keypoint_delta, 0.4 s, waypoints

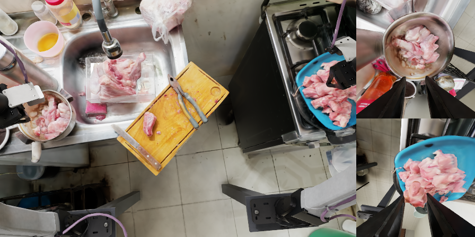R 446 611 245, 0 100 0, 93 0 36, 39. L -449 630 154, 1 100 -2, 54 -2 -84, 36. Camera 769, -1 98 22, 100 1 0

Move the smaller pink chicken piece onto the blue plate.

R537523508504499493493501496 L500500500498500504502500496
